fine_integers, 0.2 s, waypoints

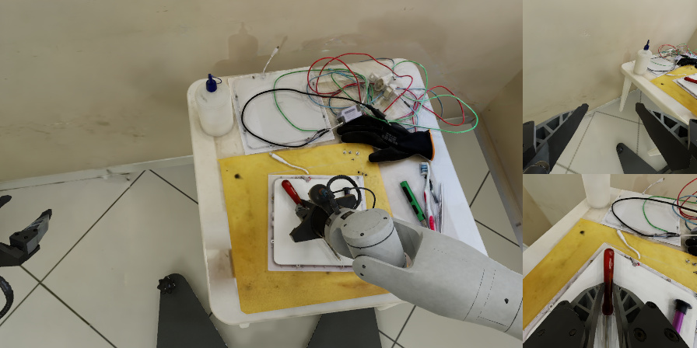R 397 -79 37, 55 32 -77, 49 -87 -1, 14. L 364 410 208, 77 -28 -58, -37 -93 -3, 82. Camera 120 25 846, 40 -3 -92, -6 -100 0
39737,-7857,3700,-27020,-7083,-9772,1421,36402,41031,20847,26163,-5180,13640,8220

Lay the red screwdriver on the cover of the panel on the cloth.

39770,-8222,3025,-27030,-7180,-9766,2782,36402,41031,20847,26163,-5180,13640,8220
